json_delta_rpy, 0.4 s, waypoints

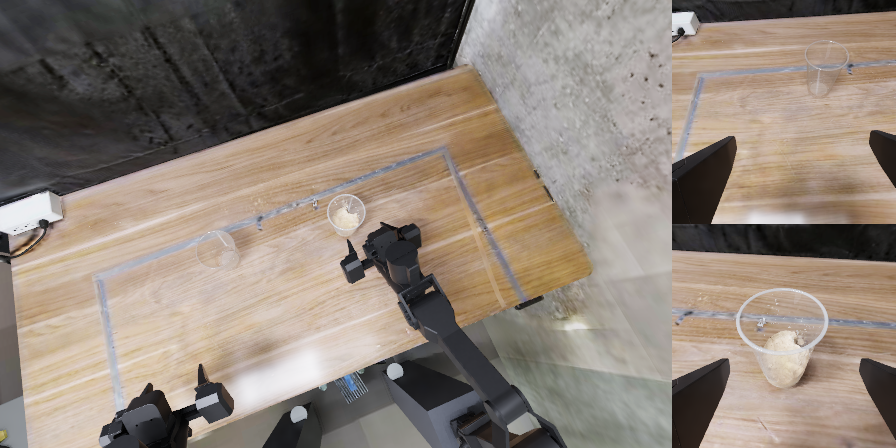R 497 -188 153, 84 10 -53, 12 -99 -1, 85. L 350 244 279, 76 -2 -65, -3 -100 0, 86. Camera 325 -44 932, 27 -11 -96, -37 -93 0

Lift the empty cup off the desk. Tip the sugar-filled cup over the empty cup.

{"right": {"position": {"x": 7.1, "y": 9.9, "z": -16.0}, "rotation": {"roll": -0.6, "pitch": -0.7, "yaw": 0.9}}}
